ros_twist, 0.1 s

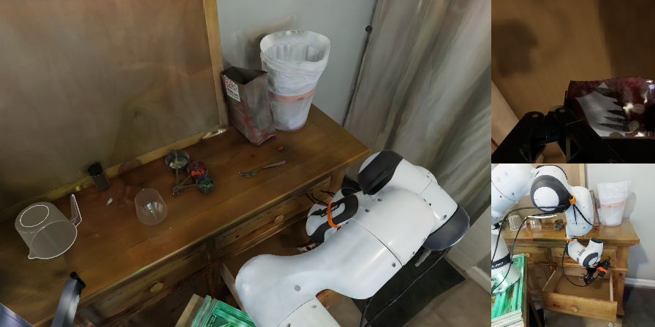R 474 20 -285, -10 17 -98, -78 -63 -2, 62. Camera -198 -13 860, 62 30 -73, 42 -91 -1

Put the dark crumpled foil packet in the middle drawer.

twist: {linear: {x: 0.001, y: 0.007, z: -0.086}, angular: {x: -0.01, y: -0.03, z: 0.00}}
gripper: {position: 0.023}
